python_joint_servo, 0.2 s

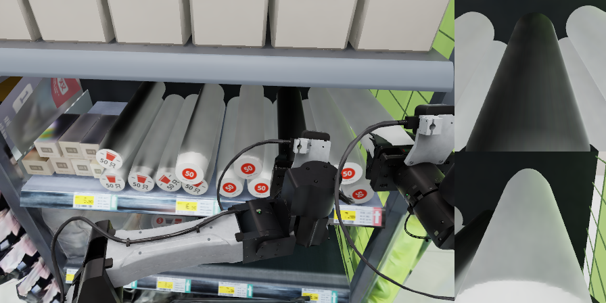R joints 61 62 75 -9 53 -4, 263 -207 179, 99 14 3, 14 -99 2, 50. L joints -73 130 132 -4 -74 0, 314 -78 92, 100 0 -1, 0 -100 -4, 49. Camera -175 17 469, 79 7 -61, 8 -100 0
right.servo_j([1.066, 1.087, 1.302, -0.157, 0.923, -0.066])
right.gripper.move(0.050)
left.servo_j([-1.277, 2.262, 2.303, -0.075, -1.283, 0.006])
left.gripper.move(0.049)

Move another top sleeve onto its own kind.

right.gripper.move(0.030)
left.servo_j([-1.301, 2.333, 2.563, -0.058, -1.305, 0.192])
left.gripper.move(0.030)
